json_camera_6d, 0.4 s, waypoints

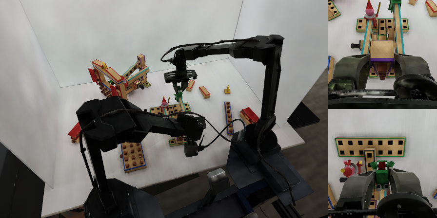R 75 -89 946, -1 65 76, 98 -13 12, 19. L 73 54 806, -13 -8 99, 98 -14 12, 31. Camera 828, -1 -65 -76
{"right": {"position": [0.075, -0.089, 0.946], "rotation": [-0.177, -0.746, 0.642, 0.984, -0.131, 0.120], "gripper": 0.019}, "left": {"position": [0.073, 0.054, 0.806], "rotation": [-0.131, -0.987, -0.095, 0.983, -0.142, 0.117], "gripper": 0.031}}

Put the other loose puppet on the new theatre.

{"right": {"position": [0.076, -0.079, 0.938], "rotation": [-0.181, -0.744, 0.644, 0.983, -0.133, 0.123], "gripper": 0.000}, "left": {"position": [0.073, 0.054, 0.806], "rotation": [-0.130, -0.987, -0.095, 0.983, -0.141, 0.117], "gripper": 0.000}}
